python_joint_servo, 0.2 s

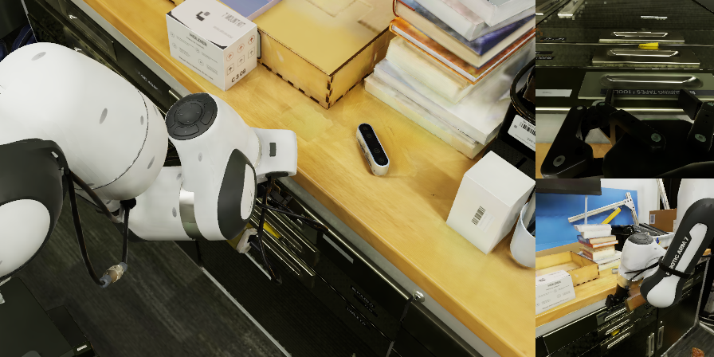R joints 12 19 -7 -135 -37 178 40, 592 95 249, 41 1 -91, -3 100 0, 88. Camera 174 -367 1168, 38 44 -81, 76 -65 0
arm.servo_j([0.202, 0.324, -0.120, -2.353, -0.643, 3.114, 0.693])
arm.gripper.move(0.088)

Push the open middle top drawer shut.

arm.servo_j([0.170, 0.387, -0.083, -2.283, -0.615, 3.107, 0.663])
